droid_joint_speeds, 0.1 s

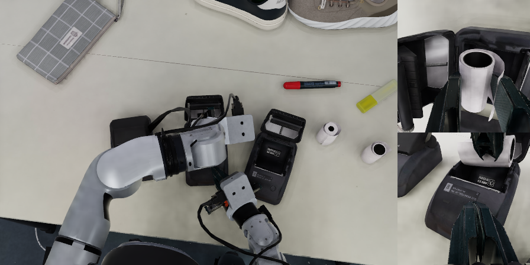R joints 7 -18 13 -29 10 27 20, 275 -45 44, 74 61 -28, 63 -77 0, 0. L joints -95 9 -78 31 -48 77 -21, 346 -21 71, 36 -1 -93, -90 -25 -35, 26. Camera 55 -44 915, 32 5 -95, 14 -99 0

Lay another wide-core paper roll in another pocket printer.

[0.01, 0.01, 0.01, 0.00, -0.01, -0.01, -0.02, 1.00, 0.03, 0.00, -0.02, 0.02, 0.02, 0.01, 0.02, 1.00]
